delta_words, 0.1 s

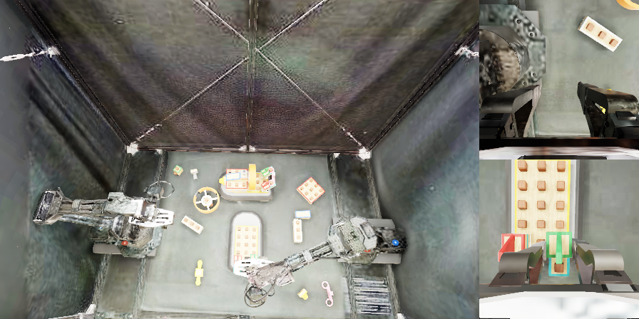R 54 1102 110, -1 94 33, 100 2 -2, 30. L -309 1028 226, 0 100 0, 100 0 -3, 45. Camera 1228, 0 90 44, 100 0 0

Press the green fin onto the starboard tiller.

R down 2 near 2 close 30 L right 0 tipaway 0 open 1
